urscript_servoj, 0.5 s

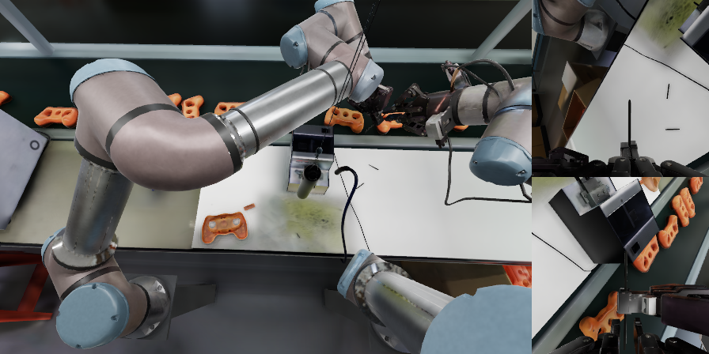R joints 57 -102 128 -126 -49 16, 501 -311 235, 48 47 -74, 53 52 67, 16. L joints 42 -44 55 -102 -138 -3, 490 -280 222, -53 -53 -67, 47 47 -75, 3. Camera 78 -3 757, 40 3 -92, 4 -100 -2
servoj([0.9926, -1.7842, 2.2367, -2.1963, -0.8508, 0.2809]) # right
rq_move(208) # right
servoj([0.7383, -0.7742, 0.9567, -1.7878, -2.4075, -0.0469]) # left
rq_move(248) # left

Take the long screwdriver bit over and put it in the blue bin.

servoj([0.9673, -1.8129, 2.2249, -2.1354, -0.8476, 0.2497]) # right
servoj([0.7466, -0.7754, 0.9405, -1.7643, -2.4080, -0.0348]) # left
rq_move(254) # left
